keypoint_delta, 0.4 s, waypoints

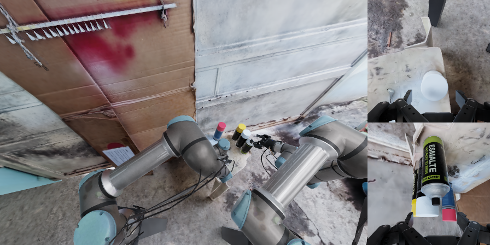R 492 1023 534, -58 49 65, -78 -10 -62, 87. L 195 1114 365, -2 100 -8, -95 -4 -31, 88. Camera 1213, -6 82 57, 100 7 0

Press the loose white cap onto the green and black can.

R500500501500502499500501499 L499506498500500500500500500
